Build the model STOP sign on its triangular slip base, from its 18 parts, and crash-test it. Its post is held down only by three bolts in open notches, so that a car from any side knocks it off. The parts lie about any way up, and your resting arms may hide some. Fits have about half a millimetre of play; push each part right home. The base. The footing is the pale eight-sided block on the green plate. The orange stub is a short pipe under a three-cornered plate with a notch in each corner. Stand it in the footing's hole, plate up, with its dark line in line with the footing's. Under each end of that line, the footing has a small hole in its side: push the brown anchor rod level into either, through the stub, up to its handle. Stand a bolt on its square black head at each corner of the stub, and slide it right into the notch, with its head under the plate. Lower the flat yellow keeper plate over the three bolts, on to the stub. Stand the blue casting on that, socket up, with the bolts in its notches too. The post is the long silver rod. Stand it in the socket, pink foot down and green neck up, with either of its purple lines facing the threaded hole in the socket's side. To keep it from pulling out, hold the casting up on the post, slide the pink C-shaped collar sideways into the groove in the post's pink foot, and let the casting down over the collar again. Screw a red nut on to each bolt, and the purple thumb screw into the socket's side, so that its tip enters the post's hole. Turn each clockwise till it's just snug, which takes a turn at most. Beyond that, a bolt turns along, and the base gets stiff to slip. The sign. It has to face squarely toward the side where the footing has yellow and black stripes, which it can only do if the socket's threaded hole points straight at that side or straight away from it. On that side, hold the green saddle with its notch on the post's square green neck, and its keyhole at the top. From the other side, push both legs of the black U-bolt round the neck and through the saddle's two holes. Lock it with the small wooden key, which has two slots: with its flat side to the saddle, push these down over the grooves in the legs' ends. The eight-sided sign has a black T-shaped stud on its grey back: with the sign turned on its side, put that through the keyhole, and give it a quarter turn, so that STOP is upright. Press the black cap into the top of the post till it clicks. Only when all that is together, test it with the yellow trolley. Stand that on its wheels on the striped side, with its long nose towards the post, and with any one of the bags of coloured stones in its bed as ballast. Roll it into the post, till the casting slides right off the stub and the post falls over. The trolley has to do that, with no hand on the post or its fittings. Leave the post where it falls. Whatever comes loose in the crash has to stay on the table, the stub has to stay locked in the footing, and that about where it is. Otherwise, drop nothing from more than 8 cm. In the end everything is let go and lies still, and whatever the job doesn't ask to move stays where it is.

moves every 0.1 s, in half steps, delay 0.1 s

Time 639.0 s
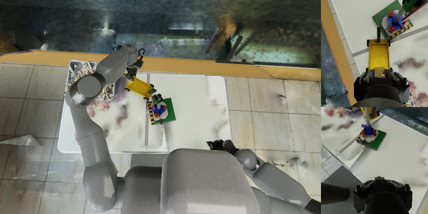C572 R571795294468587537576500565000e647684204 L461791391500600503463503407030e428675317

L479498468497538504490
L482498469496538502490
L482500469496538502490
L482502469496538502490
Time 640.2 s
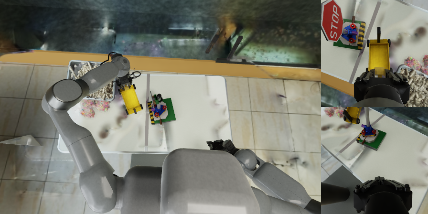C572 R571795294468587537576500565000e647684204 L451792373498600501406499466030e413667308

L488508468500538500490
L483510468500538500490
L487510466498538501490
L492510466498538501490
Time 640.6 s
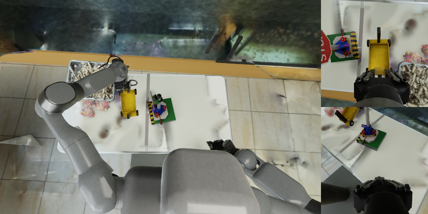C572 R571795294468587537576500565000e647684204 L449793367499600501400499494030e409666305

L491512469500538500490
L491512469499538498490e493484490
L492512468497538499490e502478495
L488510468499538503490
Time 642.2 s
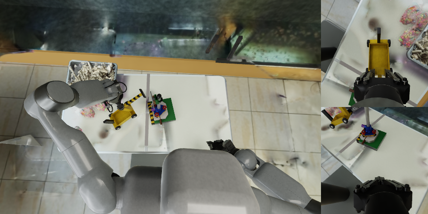C572 R571795294468587537576500565000e647684204 L442801345502600499452502588030e411653303

L492514480501524502490
L495514482500518500490
L497514486501516502490
L496514488501514502490
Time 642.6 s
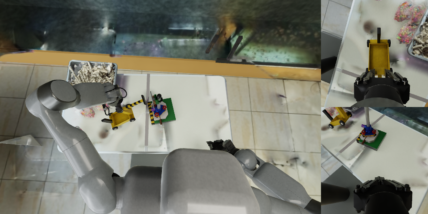C572 R571795294468587537576500565000e647684204 L441803342502600501467500594030e413652303

L496516484501514502490
L497516486501514502490
L495512487499510503490
L497508490
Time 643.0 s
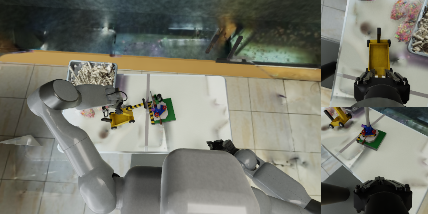C572 R571795294468587537576500565000e647684204 L441805341501600502476499597030e414652304

L497506495
L497506495
L498504496
L496504497
L496502497
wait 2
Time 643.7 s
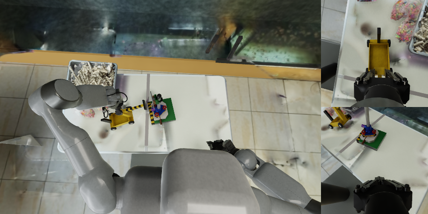C572 R571795294468587537576500565000e647684204 L441806340501600501477499597030e415653305

hold
L500512500
L500522500
L500530500498500505490
L501530502498500510490
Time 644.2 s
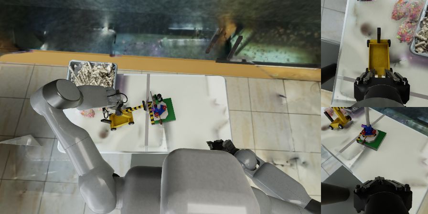C572 R571795294468587537576500565000e647684204 L440809339500600501477499597030e416655306

L500534504498500517490
L499534503497498520490
L504522503497500513490
L504518503498500510490
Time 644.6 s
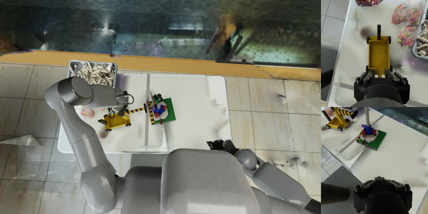C572 R571795294468587537576500565000e647684204 L440814339488599498477499597030e423660311

L499520503497500513490
L501522502497500513490
L501516502498500510490e540510517
L501514502e537508515
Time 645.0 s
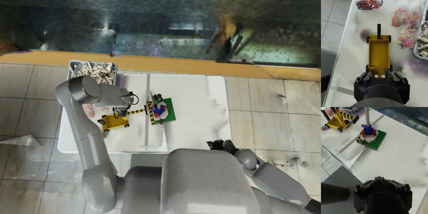C572 R571795294468587537576500565000e647684204 L440818339480598496476499597030e429663315

L498514501500500504490
L494514501
L498512501
L501512502
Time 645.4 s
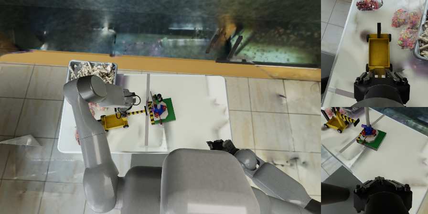C572 R571795294468587537576500565000e647684204 L439820339477597496476498597030e434665317

L501508502e512506505
L501504502e511504503
L498504501
L496504500
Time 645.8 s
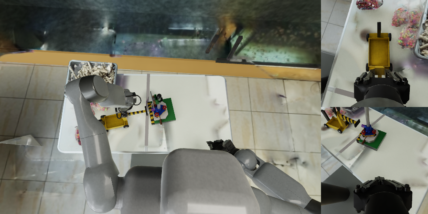C572 R571795294468587537576500565000e647684204 L440821340477597496476498597030e435665317

L496504500
L496504500
L496504500
L496504500
L496504500499500503527
L496504500499500503527
L496504500500500500524
L497504495500500500508
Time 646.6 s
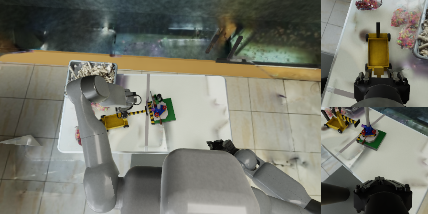C572 R571795294468587537576500565000e647684204 L440821340477597496476498597051e435666317

L497502495
L500502496
hold
hold
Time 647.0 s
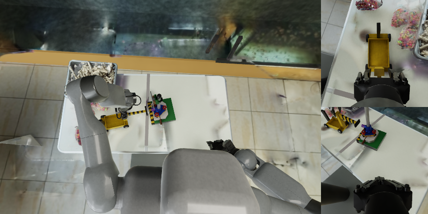C572 R571795294468587537576500565000e647684204 L440821340476597496476498597055e435665317

L507470501
L513440504
L506438503502490499500
L494452497504480498500
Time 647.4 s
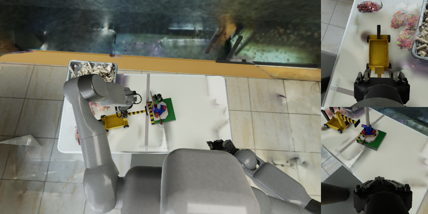C572 R571795294468587537576500565000e647684204 L441815340476597496475498597055e434660316

L464472483504464495500
L448482477508450494500e452474473
L422494466509444495506e447480471
L409498464508446498506
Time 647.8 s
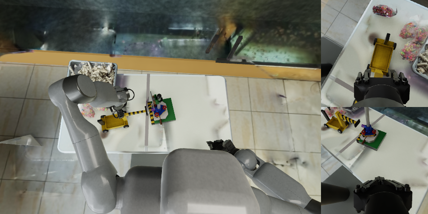C572 R571795294468587537576500565000e647684204 L433809337481598494448495585056e425655311

L391510455507448496506
L388518452507452496500
L380524447507452496500
L383524452507454496500
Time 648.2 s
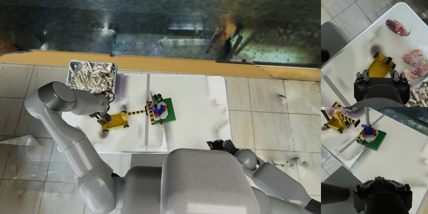C572 R571795294468587537576500565000e647684204 L412812327486599493421493561062e409656301

L380524456507454496500
L381526458507452496500e406534414
L380530456507450496506e405544403
L384532459510448497506
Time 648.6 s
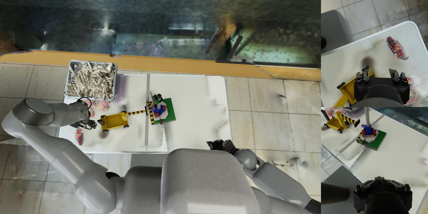C572 R571795294468587537576500565000e647684204 L389818317492599494405494531063e391661287

L398532467510446497506
L410536470510446497500e447552419
L425538476510448497500e455556426
L437540478509448495500
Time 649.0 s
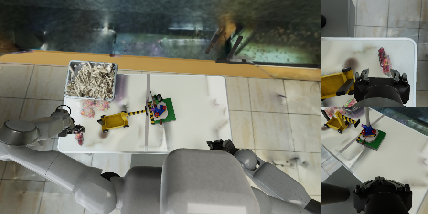C572 R571795294468587537576500565000e647684204 L371825310496600498400496492069e379671272

L461540493505468497500
L478544496503488501500
L494534501
L496522500
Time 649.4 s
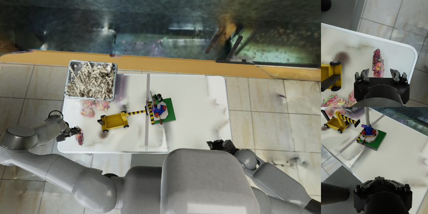C572 R571795294468587537576500565000e647684204 L364833308498600501404499473069e377678269

L496508502
hold
hold
hold
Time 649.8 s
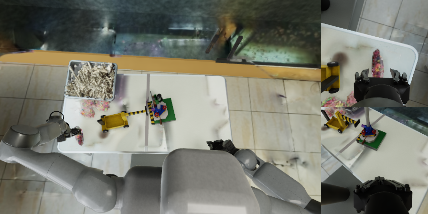C572 R571795294468587537576500565000e647684204 L364835308498600501404498473069e378680271

L505514502500498500500
L510526502
L509520500
L504518498
L503520501
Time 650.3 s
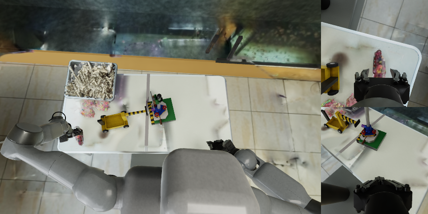C572 R571795294468587537576500565000e647684204 L365839308498600501404498472069e379682274

L504520498
L500510500
L500510500
L501512502
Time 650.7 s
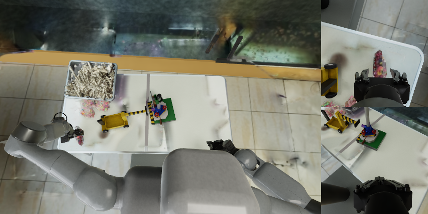C572 R571795294468587537576500565000e647684204 L366842307498600500404498472069e380685276

L501514502
L499514503
L500512500
L500506500500498500460
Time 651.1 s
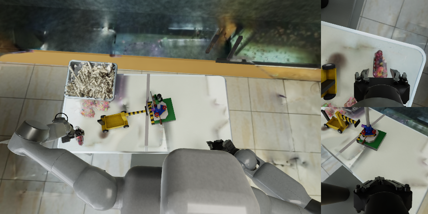C572 R571795294468587537576500565000e647684204 L366845308498600501404498472069e381687278

L500502500500498500460
L501500502500500500460
L500500500500500500460
L500500500500500500471
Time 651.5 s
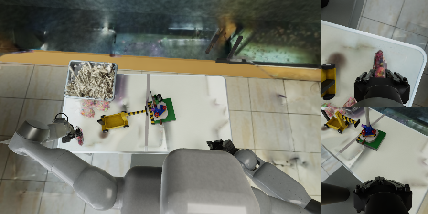C572 R571795294468587537576500565000e647684204 L366845308498600501404499471029e381687278

L500500500500500500473
L500500500500500500475
L500500500500500500476
L500500500500500500476
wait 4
L509478500
L515456499500502500490
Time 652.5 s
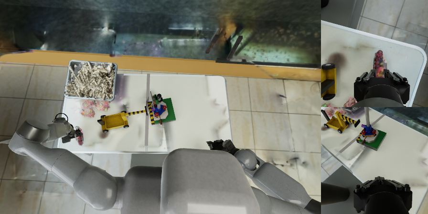C572 R571795294468587537576500565000e647684204 L366844308498600500404498472025e381687277

L538456496502512499490
L557468489500522500490
L573478480499530498490
L576482481501534497490
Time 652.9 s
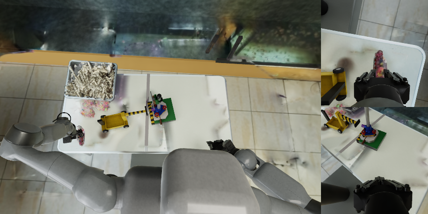C572 R571795294468587537576500565000e647684204 L373837306497600501401497483025e379680273

L550490483499520498490
L552492482499520498490
L559488483500530500490e496490488
L552490487499522498490e494496485
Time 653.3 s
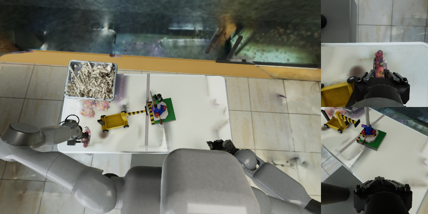C572 R571795294468587537576500565000e647684204 L383835303497600501400497502025e379676272

L554490490499520498490
L562486493500530500490
L578486494499536498490
L570488496499536498490e508492516
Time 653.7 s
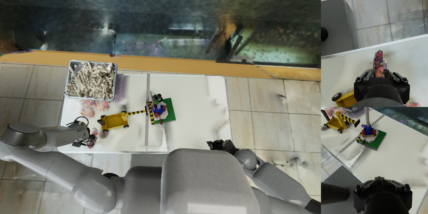C572 R571795294468587537576500565000e647684204 L394832301497600501402497522025e379675273

L564488507499536498490e510496520
L565488516499536498490
L558490538499534498490
L550494553499532498490
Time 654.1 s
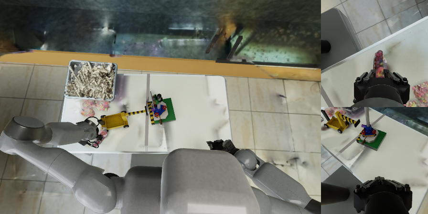C572 R571795294468587537576500565000e647684204 L406830303498600501411498546025e382673279

L527496540500520500490
L520498544500518500490
L524500551498522501490
L522496556503520501490
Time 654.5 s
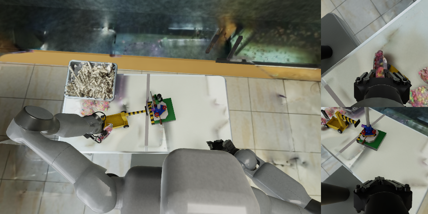C572 R571795294468587537576500565000e647684204 L413830312499600500420499561025e389673288

L523498553502518499490
L524504551498520501490
L518500544501514502490
L515502537502512499490
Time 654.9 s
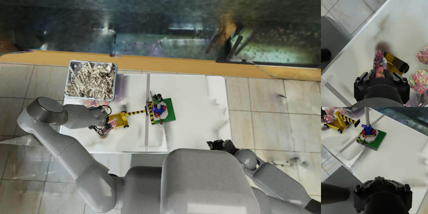C572 R571795294468587537576500565000e647684204 L418829323499600501429498571025e396673296

L513506529500512500490
L517502541501512502490
L511500526500506500490
L507502519500506500490
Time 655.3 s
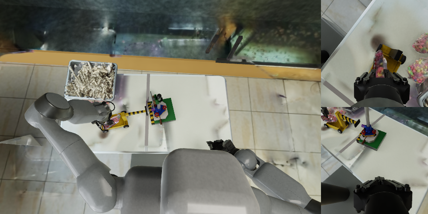C572 R571795294468587537576500565000e647684204 L421830329499600502435498576025e400673300

L506502517500506500490
L510500520500506500490
L506500517500506500490
L507502514
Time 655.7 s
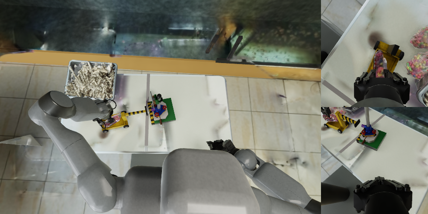C572 R571795294468587537576500565000e647684204 L422830332499600501438498579025e402674302

L507502514500504500490
L507500514
L506500515500504500490
L505500509
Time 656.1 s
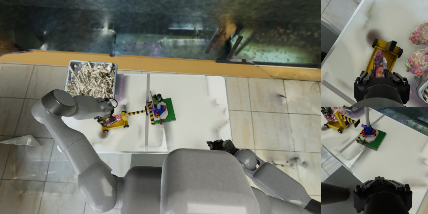C572 R571795294468587537576500565000e647684204 L423831335498600501440498580025e404674304

L502500504
hold
hold
L500506500
L500510500
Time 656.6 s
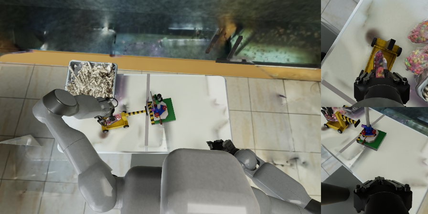C572 R571795294468587537576500565000e647684204 L423831335498600501441498581025e405675304

L501512502
L502512504
L502512504
L501512502
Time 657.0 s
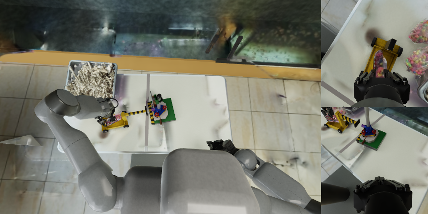C572 R571795294468587537576500565000e647684204 L423833335498600501441498581025e405677305

L501512502
L501512502
L501510502
L502510504502500499490
